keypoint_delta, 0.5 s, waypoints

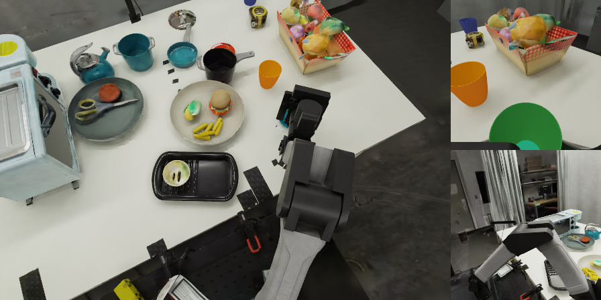R 231 698 449, 25 34 91, 96 2 -27, 72. Camera 758, 0 91 40, 100 0 0

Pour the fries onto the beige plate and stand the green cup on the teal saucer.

R499502498496502501505497500
